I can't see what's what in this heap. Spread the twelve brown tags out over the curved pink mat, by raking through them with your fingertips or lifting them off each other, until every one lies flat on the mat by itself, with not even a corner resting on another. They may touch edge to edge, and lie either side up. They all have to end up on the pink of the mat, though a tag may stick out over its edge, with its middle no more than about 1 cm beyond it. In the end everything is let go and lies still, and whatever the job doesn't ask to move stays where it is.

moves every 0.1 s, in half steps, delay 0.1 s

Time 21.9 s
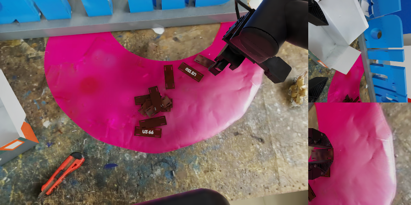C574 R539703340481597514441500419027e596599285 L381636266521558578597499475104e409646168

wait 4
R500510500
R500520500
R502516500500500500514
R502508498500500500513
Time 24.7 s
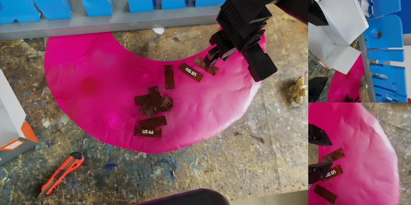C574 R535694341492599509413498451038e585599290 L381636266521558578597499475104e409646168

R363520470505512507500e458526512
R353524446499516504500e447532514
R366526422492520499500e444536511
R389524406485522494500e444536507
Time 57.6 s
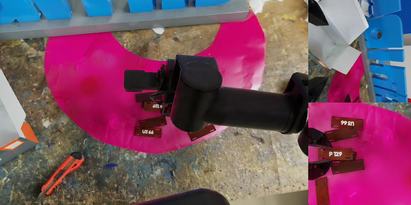C574 R499705310483599499497501600028e578633278 L381636266521558578597499475104e409646168

R506472503502460498490
R505470505502462500490
R503482505502478500490
R503494505
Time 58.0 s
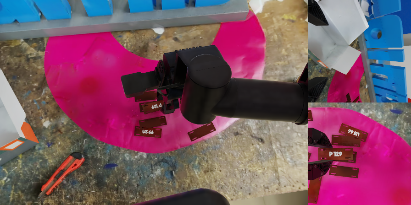C574 R500700311484599495473500596028e582628280 L381636266521558578597499475104e409646168

hold
hold
hold
R497500508e495498503
R490504527500496500490e485496508
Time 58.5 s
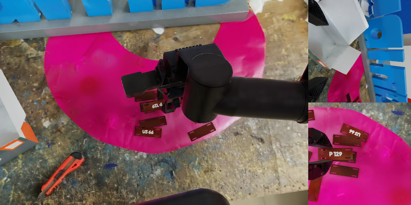C574 R500700311484599496472500596028e581627281 L381636266521558578597499475104e409646168

R480510551500492500490e471494516
R473512569500490500490e458490522
R472510577500488498490e450486524
R474506575500488498490e448486522
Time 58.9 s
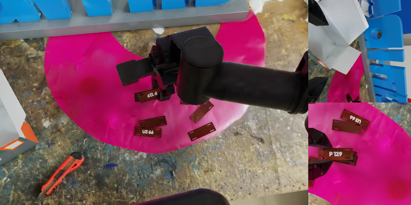C574 R495702323484599494465500594028e575626284 L381636266521558578597499475104e409646168

R479502568500490500490e454486519
R487500555500494500490e463486514
R493498533e476490510
R496500514e487496504
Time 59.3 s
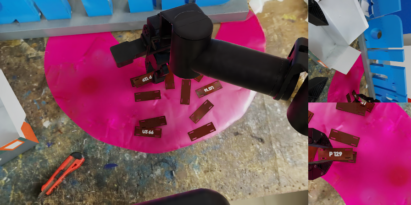C574 R492702335485599494460499592028e568624287 L381636266521558578597499475104e409646168

R498500502
hold
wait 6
R488504500
R478508501
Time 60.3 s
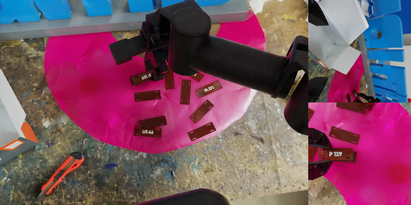C574 R491703335485599494460500592028e566623288 L381636266521558578597499475104e409646168

R474510500
R482510499
R486512500
R488516500
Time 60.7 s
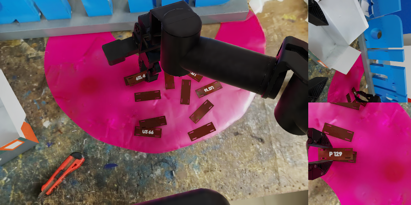C574 R487704335485599494460500592028e562624288 L381636266521558578597499475104e409646168

R490516498
R496516499
R500516500
R502516500
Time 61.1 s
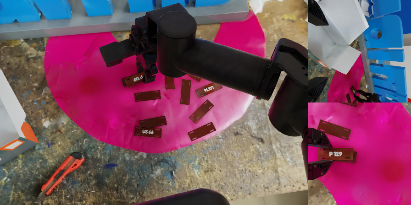C574 R485707335485599494460500592028e560625288 L381636266521558578597499475104e409646168

R500510500500498500514
R500504500500498500512
R510496504503500492510
R517492507506500485500
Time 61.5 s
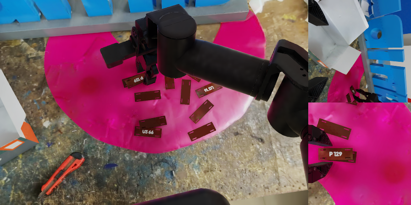C574 R486708335486599494460500591037e559625287 L381636266521558578597499475104e409646168

R511492506506498489500
R505496505503498492500
R509498506503500494500
R507498505503500494500
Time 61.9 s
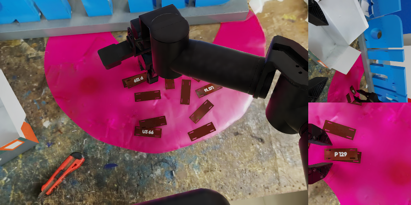C574 R488706336493600497459500591039e558623288 L381636266521558578597499475104e409646168

R510498504503500494500
R508498503503500494500
R508498503503500494500
R508498503503500494500
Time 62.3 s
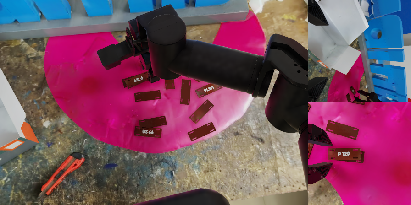C574 R490706337497600498460500591039e557622289 L381636266521558578597499475104e409646168

R508498503503498494500
R506500503
hold
hold
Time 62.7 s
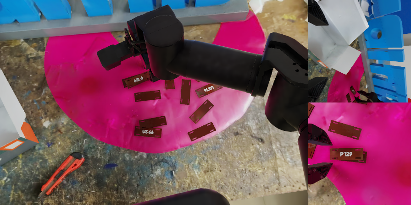C574 R491706337499600499459500591039e557622289 L381636266521558578597499475104e409646168

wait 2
R504504503
R506508503
R508512503
R506510501
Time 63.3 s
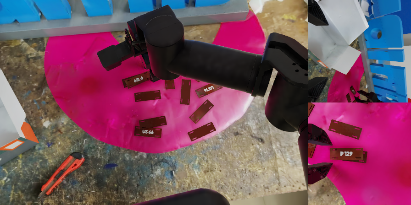C574 R491707338499600500459500591039e557622289 L381636266521558578597499475104e409646168

R504508501
R502510500
R502512500
R500510498
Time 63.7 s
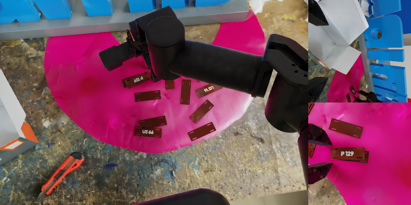C574 R492708338499600500459500591039e557622289 L381636266521558578597499475104e409646168

R500506498500500498478
R498502498500500498478
R498502500500500500484
R500502500500500500491
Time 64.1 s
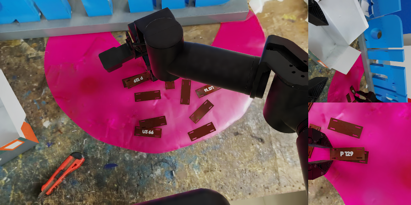C574 R491709338500600500459500591027e557623289 L381636266521558578597499475104e409646168

R502490500500500500491
R502478500500500500491
R500482500
R500492502
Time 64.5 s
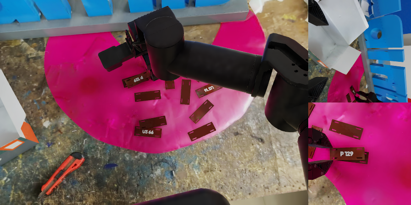C574 R491706338500600500458500591027e557622289 L381636266521558578597499475104e409646168

hold
hold
R430498444500470500490e470502499
R319498328500412500490e416504493
R345498350498428502490e428504493
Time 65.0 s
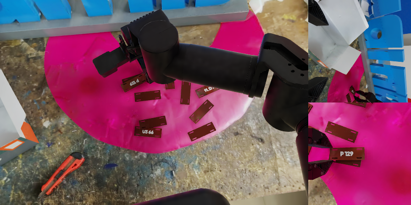C574 R476706324500600500436500577027e552622289 L381636266521558578597499475104e409646168

R393498370500444500490e443502491
R459502441502472498490e474500496
R470500459498484502490
hold
